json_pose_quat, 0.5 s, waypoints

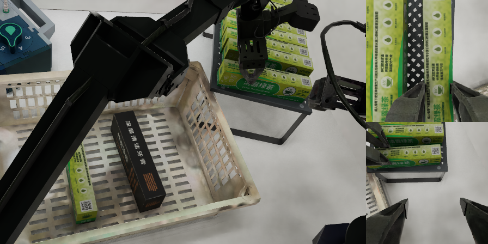R 221 -244 267, 59 -17 -79, -28 -96 0, 69. L 368 -174 174, -14 -37 -92, -97 24 6, 26. Camera -118 201 713, 54 -31 -78, -18 -95 26
{"right": {"position": [0.221, -0.244, 0.267], "rotation": [0.048, 0.937, -0.133, 0.321], "gripper": 0.069}, "left": {"position": [0.368, -0.174, 0.174], "rotation": [0.174, 0.610, -0.767, 0.102], "gripper": 0.026}}

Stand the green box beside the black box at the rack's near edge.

{"right": {"rotation": [0.048, 0.937, -0.133, 0.320]}, "left": {"position": [0.358, -0.179, 0.174], "rotation": [0.184, 0.606, -0.767, 0.102], "gripper": 0.049}}
